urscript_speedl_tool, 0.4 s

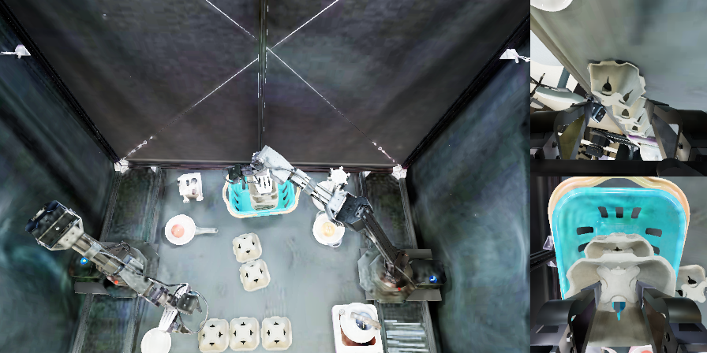R 15 1075 498, -1 100 2, 12 2 -99, 40. L -204 1172 53, 58 71 -39, 28 27 92, 60. Camera 1254, 2 90 44, 100 -2 0

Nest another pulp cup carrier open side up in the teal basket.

speedl(in_tool([0.000, 0.000, 0.008, 0.00, 0.00, 0.01]), a=5) # right
rq_move(2) # right
speedl(in_tool([-0.002, 0.000, -0.001, 0.00, 0.00, 0.00]), a=5) # left
rq_move(0) # left
